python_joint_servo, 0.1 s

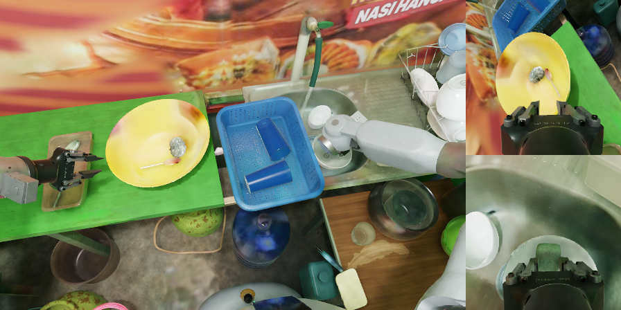R joints -167 -45 94 82 162 22 57, 549 -375 35, 25 -32 -91, -87 -48 -7, 33. L joints 100 -6 -70 -105 -13 -17 68, 457 340 336, 38 -49 -78, -74 34 -58, 30. Camera 103 66 1034, 43 -7 -90, -15 -99 0
right.servo_j([-2.908, -0.791, 1.636, 1.432, 2.825, 0.377, 0.993])
right.gripper.move(0.033)
left.servo_j([1.743, -0.105, -1.222, -1.836, -0.226, -0.294, 1.193])
left.gripper.move(0.030)

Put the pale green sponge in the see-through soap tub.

right.servo_j([-2.890, -0.780, 1.637, 1.455, 2.823, 0.378, 1.011])
right.gripper.move(0.000)
left.gripper.move(0.031)
